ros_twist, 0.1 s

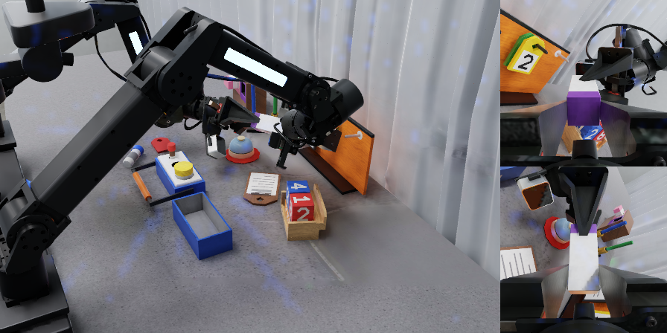R 519 -62 142, 14 87 -48, 54 33 77, 32. L 500 -13 136, 47 -88 4, -69 -34 64, 32. Camera 23 -833 611, 41 74 -53, 87 -49 0

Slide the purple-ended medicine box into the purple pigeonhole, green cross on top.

right_twist: {linear: {x: -0.006, y: 0.004, z: 0.006}, angular: {x: 0.00, y: 0.00, z: 0.00}}
right_gripper: {position: 0.044}
left_twist: {linear: {x: 0.004, y: 0.005, z: -0.011}, angular: {x: 0.00, y: 0.02, z: 0.02}}
left_gripper: {position: 0.025}
